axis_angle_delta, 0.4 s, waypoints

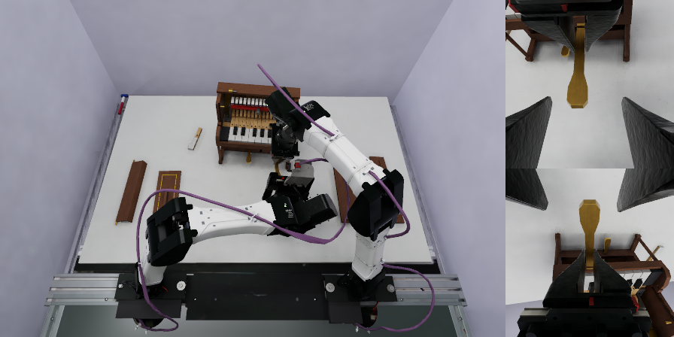R 336 -60 197, 32 17 -93, -4 99 16, 10. L 262 -69 194, 96 8 -28, 3 -98 -19, 67. Camera -159 19 971, 51 -1 -86, 1 -100 1

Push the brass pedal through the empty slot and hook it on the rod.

right position: 0.0 0.0 -0.2; gripper: 0.0
left position: 0.4 0.5 1.0; rotation: -0.97 -0.07 0.24 1.9; gripper: 6.8
